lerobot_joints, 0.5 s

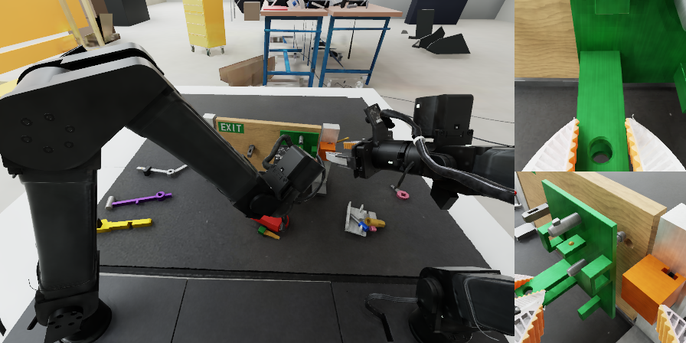R joints 7 57 26 1 -34 -18, 301 -180 193, 71 57 -41, 63 -78 0, 60. L joints -61 112 55 15 -45 -33, 314 -55 93, 86 -13 -49, -15 -99 0, 24. Camera -123 -2 487, 76 2 -65, 2 -100 0
{"right_j1.pos": 6.5, "right_j2.pos": 56.6, "right_j3.pos": 25.9, "right_j4.pos": 0.7, "right_j5.pos": -33.6, "right_j6.pos": -17.5, "right_grip.pos": 66, "left_j1.pos": -60.9, "left_j2.pos": 112.0, "left_j3.pos": 54.8, "left_j4.pos": 14.6, "left_j5.pos": -45.1, "left_j6.pos": -33.2, "left_grip.pos": 27}

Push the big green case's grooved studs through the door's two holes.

{"right_j1.pos": 6.5, "right_j2.pos": 56.6, "right_j3.pos": 25.9, "right_j4.pos": 0.7, "right_j5.pos": -33.6, "right_j6.pos": -17.5, "right_grip.pos": 67, "left_j1.pos": -60.8, "left_j2.pos": 113.2, "left_j3.pos": 55.1, "left_j4.pos": 14.3, "left_j5.pos": -44.4, "left_j6.pos": -33.1, "left_grip.pos": 8}
